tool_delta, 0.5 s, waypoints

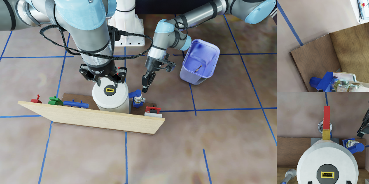R -90 474 251, 1 100 2, 100 -1 -9, 58. L 61 692 335, -25 72 -64, -43 -68 -59, 16. Camera 817, 3 91 42, 100 -4 0

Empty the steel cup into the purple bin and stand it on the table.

R500500500500500500501 L409460500474486613549
